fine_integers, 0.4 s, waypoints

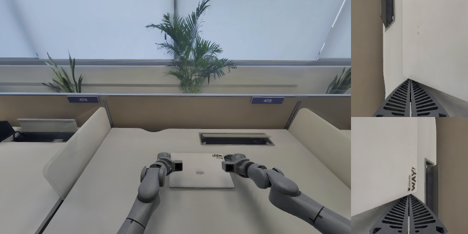R 638 -272 14, 80 10 -59, 59 1 81, 0. L 643 70 16, 81 -10 -58, -59 1 -81, 0. Base. Camera 48 24 670, 85 1 -53, 1 -100 0
63841,-27247,1356,16317,17303,9391,0,64323,6953,1561,-16283,17258,-9366,0,0,0,0

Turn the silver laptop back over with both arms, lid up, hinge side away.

60842,-27774,1295,16320,17233,9564,0,61413,6438,1632,-16341,17156,-9330,0,0,0,-10
